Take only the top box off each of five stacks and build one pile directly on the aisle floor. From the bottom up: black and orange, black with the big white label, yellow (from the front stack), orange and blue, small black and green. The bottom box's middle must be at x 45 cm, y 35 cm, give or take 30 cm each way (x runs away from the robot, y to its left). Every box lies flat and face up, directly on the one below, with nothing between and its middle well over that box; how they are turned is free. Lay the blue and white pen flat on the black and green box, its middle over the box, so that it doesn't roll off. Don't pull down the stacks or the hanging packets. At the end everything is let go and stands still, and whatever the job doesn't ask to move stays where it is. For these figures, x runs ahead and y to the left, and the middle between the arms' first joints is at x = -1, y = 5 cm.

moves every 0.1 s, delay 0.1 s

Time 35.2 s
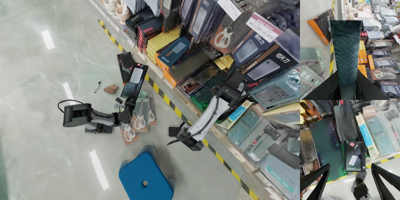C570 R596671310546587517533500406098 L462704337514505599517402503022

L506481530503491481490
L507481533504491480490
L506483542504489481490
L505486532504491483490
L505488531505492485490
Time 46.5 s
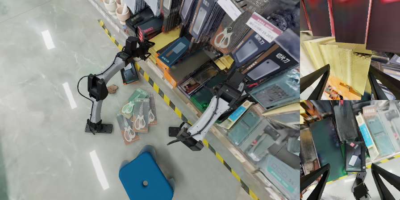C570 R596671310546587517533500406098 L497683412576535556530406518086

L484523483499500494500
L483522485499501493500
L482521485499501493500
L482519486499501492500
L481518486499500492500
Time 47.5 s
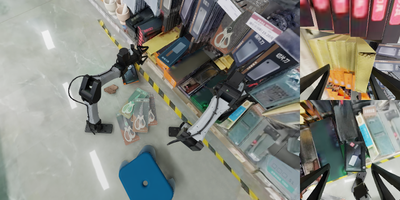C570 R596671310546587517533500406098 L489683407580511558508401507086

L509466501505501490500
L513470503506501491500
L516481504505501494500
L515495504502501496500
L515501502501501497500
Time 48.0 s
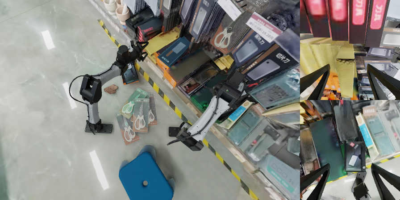C570 R596671310546587517533500406098 L491676411581503559502400503086

L515499500501501497500
L514495498502501497500
L509492495502501497484
L504491492502501497484
L503492492502501497492
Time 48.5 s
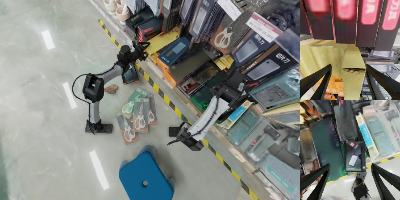C570 R596671310546587517533500406098 L493678412581504558502400504070

L503492492502501497460
L503492492502501497460
L503493492501501498461
L503497492500501499481
L502500492499501500486
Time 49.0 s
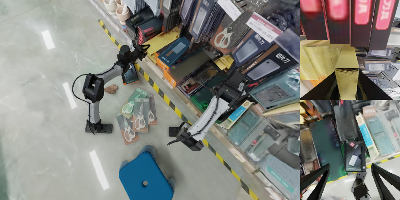C570 R596671310546587517533500406098 L493676412581501559500400501026

L502500492499501500486
L502500493499501500486
L502500495
L503500496
L502500497
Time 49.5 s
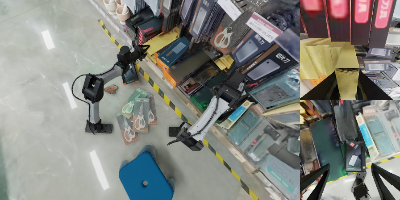C570 R596671310546587517533500406098 L492676411581500559499400501026

L502500497
L502500497
L502500497
L502500498
L502500498
L502500498
L502500498
L502500498
L502500498
L502500498
L502500498
L502500498
L502500498
L502500499
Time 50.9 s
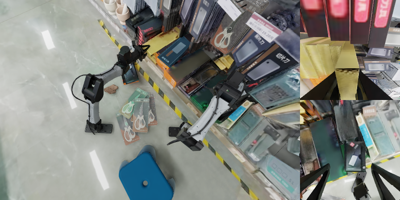C570 R596671310546587517533500406098 L493676411580500559500400501026

L490499489499500500490
L478497480499498500490
L474497477
L470497477500498500490
L468497478501498499490
L469497479502498499490
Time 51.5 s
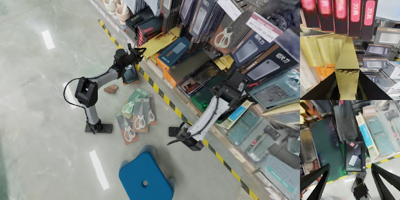C570 R596671310546587517533500406098 L484675401579503562501400504026

L467496479502498498490
L466495478503498498490
L465495478503499498490
L464494478503500498490
L463493478503500498490
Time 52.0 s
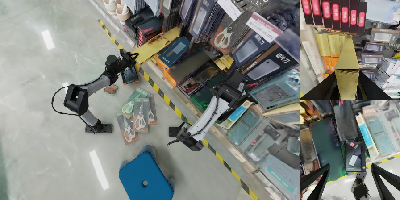C570 R596671310546587517533500406098 L472674390578504563501400504026

L462493476503500498490
L470493483503500498490
L470493484503500498490
L468493482504501498490
L463492476504501498490
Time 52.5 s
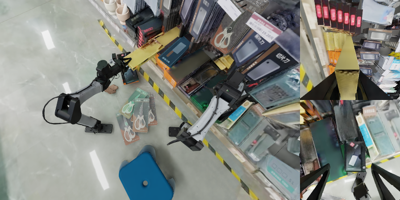C570 R596671310546587517533500406098 L461674380578504562501400505026

L471492481504501498490
L471491481504501498490
L468491481505501498490
L463490475505501498490
L472489481506501498490
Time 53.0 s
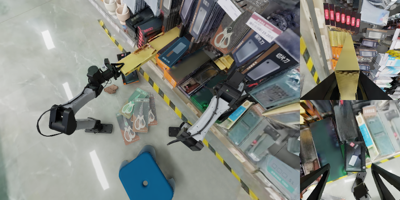C570 R596671310546587517533500406098 L449677370579508560501401511026

L472476481510501498490
L467463483516499497490
L457459481519497497490
L465460488519496497490
L467465487518497498490
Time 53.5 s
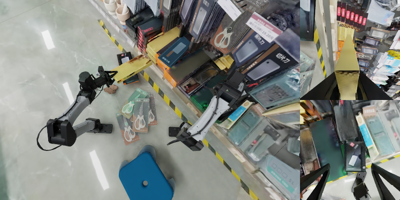C570 R596671310546587517533500406098 L438677359582509557500401516026

L467471484516498499490
L459474480515497500490
L467473486515497501490
L466478489515493502490
L462486492513489502490
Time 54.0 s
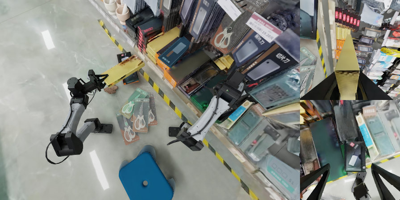C570 R596671310546587517533500406098 L428674351582504557497401513026

L465489496512488503490
L477491516512482504490
L492494533512479505490
L494495535512479505490
L492493545513474505490
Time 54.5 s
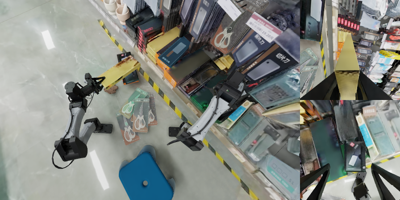C570 R596671310546587517533500406098 L426680350577508564496402517026

L489486553517470505490
L490480556520469506490
L490476558522468505490
L488469560524466504490
L487462559527467503490
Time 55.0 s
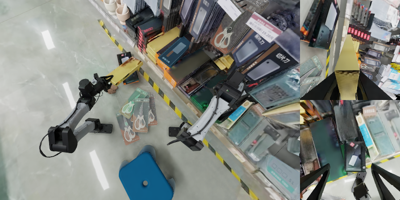C570 R596671310546587517533500406098 L432693362562521576501404526026

L488456559528465502490
L483442549531471499490
L480429540533477497490
L476417533534482495490
L479415530534485494490
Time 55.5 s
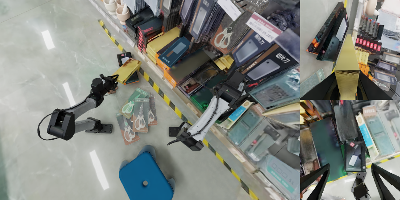C570 R596671310546587517533500406098 L433703370546529584506405529026

L482419527532487494490
L483421525531488494490
L486425522530490494490
L495442529527486496490
L500457527523486496490
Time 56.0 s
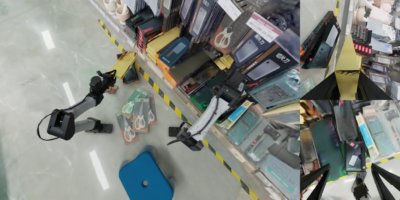C570 R596671310546587517533500406098 L431692376538517591503402518026

L510475528518481497490
L519485524516478497490
L524487519516474497490
L521487514517470495490
L515487504517468494490
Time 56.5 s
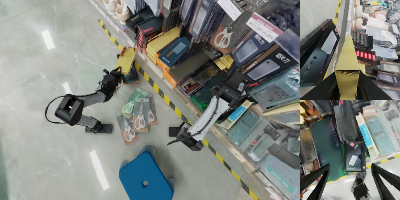C570 R596671310546587517533500406098 L442701384517518597509402517026

L512489497517466492490
L502484495515472491490
L500493493513474490490
L499503491511475490490
L502511491509477490490
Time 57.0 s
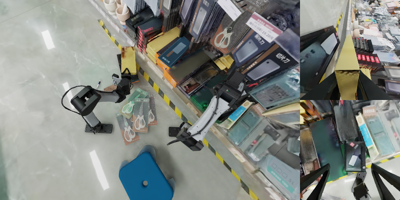C570 R596671310546587517533500406098 L449704384488509599508401510026

L502522489506484491490
L498523490505489491490
L494522493505491491490
L494515495505493492490
L497513495505495492490
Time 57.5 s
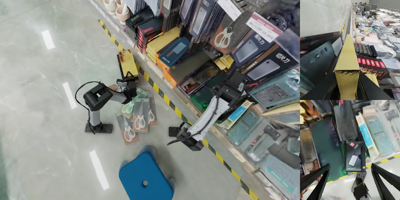C570 R596671310546587517533500406098 L451715382475509596506401511026

L498510495505497492490
L499511495505498493490
L499512494504498494490
L498511494504498494490
L498510494503498494490
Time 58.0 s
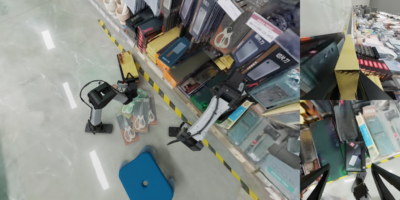C570 R596671310546587517533500406098 L451719382474508596504401510026

L499509494503499494490
L499510494503499494490
L499509494503499495490
L499507494503499495490
L499505494503499496490
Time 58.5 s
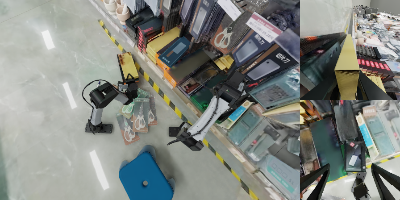C570 R596671310546587517533500406098 L451721382474509596502400509026

L499504494503499496490
L498504494503499496490
L498504494503499496490
L498503494502499496490
L497502495502499497490
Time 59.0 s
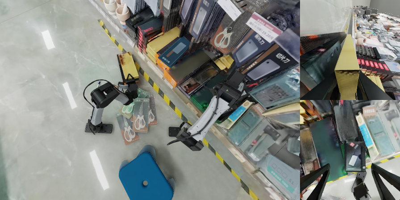C570 R596671310546587517533500406098 L451721382474507596500400507026

L496502496
L496503497
L497505497
L499504498
L500503499
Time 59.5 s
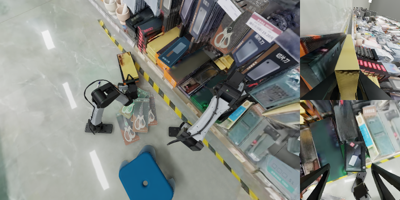C570 R596671310546587517533500406098 L450721381473506596497400506026

hold
hold
hold
L501501500499500501527
L500501500499500501527
L500501500499500501519
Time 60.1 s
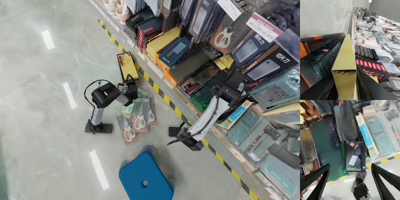C570 R596671310546587517533500406098 L450721381473506596497400505051

L500503501498501502500
L500503501498501502500
L501503501498501502500
L500503501491502504500
L500502501483503506500
L500501501477504507507
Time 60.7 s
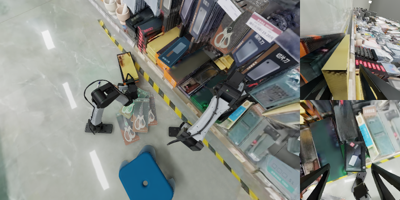C570 R596671310546587517533500406098 L450721380473510596498400510052

L500501501474504508507
L500503500472504508507
L496507499470504510500
L495508490474504512500
L496506481478504514500
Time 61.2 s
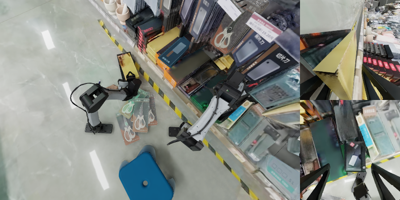C570 R596671310546587517533500406098 L453720381478534591506407536062

L499503472484504515500
L504498468489504516500
L508484466494505515500
L505472467497504515500
L503447475504502512500
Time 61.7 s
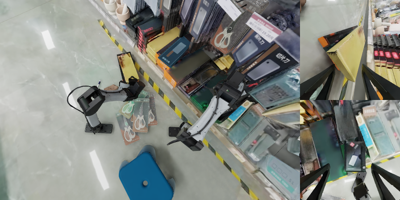C570 R596671310546587517533500406098 L457721370480544587523415548062

L502432480507502510500
L510435485508507505500
L516444488508512503500
L522457493507516501500
L529466496507518498500
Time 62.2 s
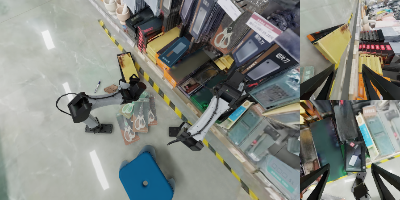C570 R596671310546587517533500406098 L464698364491534594525410535062

L534471498506521495500
L537473497506523493500
L540471497506524492500
L541469497507525490500
L542468496508525489500
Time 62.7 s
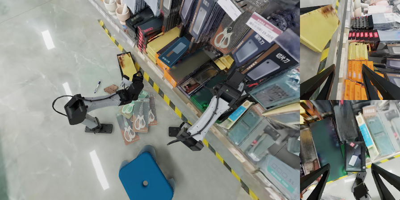C570 R596671310546587517533500406098 L477690364516528595523406524062

L543466495508526489500
L542465495509526488500
L542464496509526488500
L543462497509525487500
L544462498509525487500
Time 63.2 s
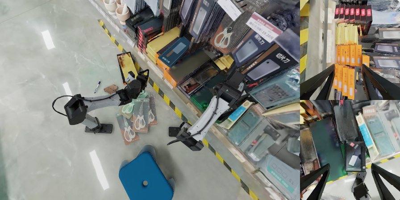C570 R596671310546587517533500406098 L491681362546517587513402512062

L544461501510525487500
L544463501510525487500
L532472500508519491500
L521478499507513494500
L511483500505507496500
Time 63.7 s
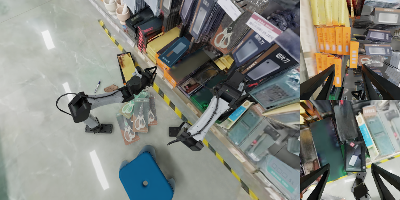C570 R596671310546587517533500406098 L504673362566505575502400505062

L506486503505504497500
L504487504504503498500
L504489504504502498500
L503491504504501499500
L502495503
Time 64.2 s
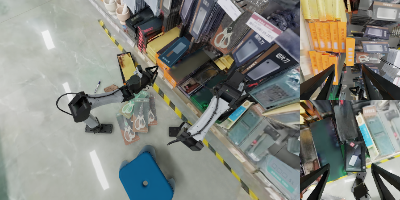C570 R596671310546587517533500406098 L506670362569502572500400502062

L501498502
hold
hold
hold
hold
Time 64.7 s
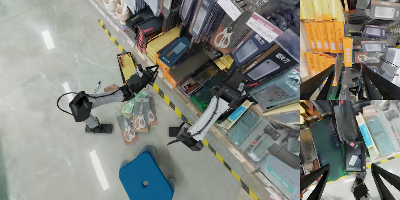C570 R596671310546587517533500406098 L506670362569500572500400500062

hold
R500505496502500495500 L514502502
R500510492504500491500 L529503504
R501508491504501490500 L529504503
R504504492506501485500 L528506509
R508504494506501482500 L528505514
R509510493506501481500 L529503521
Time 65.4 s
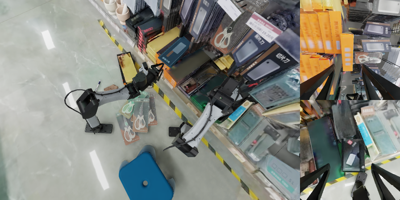C570 R594677306553583520533501406098 L517668367570497572497400499062

R510506493506501481500 L526509521497500503500
R511502496506501482500 L521515517496500505500
R511497500504501486500 L511517511496500506500
R512500503503501489500 L503516504496500506500
R513503504503501491500 L498514498496500506500
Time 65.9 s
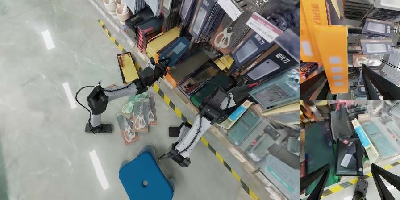C570 R595680302565572524533502406098 L524667374569495572496400498062

R510505503502501492500 L498512497496500505500
R510502502502501493500 L498511497496500505460
R510500503502501494500 L498510497497500504460
R509501502502501495500 L498509497497500504470
R509502502501501495500 L498505497498500502484
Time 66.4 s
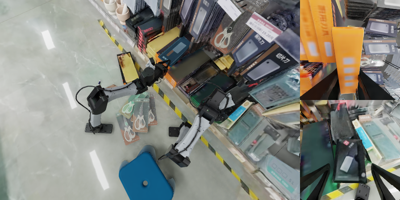C570 R597685304566571524533501406098 L524669374569498572498400499029

R508502502502501495500 L498505496498500502484
R508503502502501496500 L498506497498500502484
R508500501502501496500 L498505497498500502490
R507498501502501496500 L498505497498500502490
R505496502502500496500 L498506497498500502490
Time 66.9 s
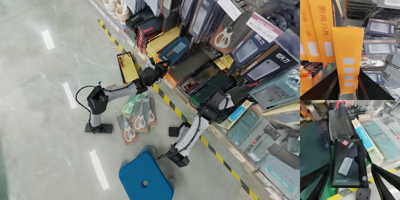C570 R598687304567570524533501405098 L524669374569498572499400499029

R504497502502500497500 L498504498
R504497502501500497500 L498502498
R504497502501500497500 L498500499
R503497501
R502498500
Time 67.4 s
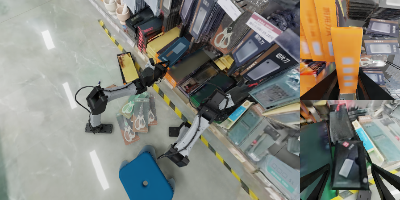C570 R599687305568569525533501406098 L524670373569500572500400501029

R502499499
R501499499
hold
hold
hold
